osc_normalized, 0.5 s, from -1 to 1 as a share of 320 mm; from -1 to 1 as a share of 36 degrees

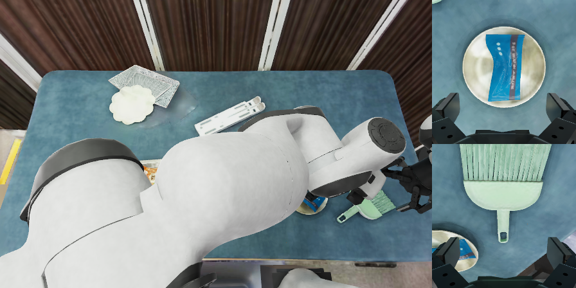R 264 -486 126, -19 36 -91, -86 -50 -1, 85. L 297 -291 132, 1 1 -100, -73 68 -1, 85. Camera 108 -7 852, 40 1 -92, -1 -100 -1

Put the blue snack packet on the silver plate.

done
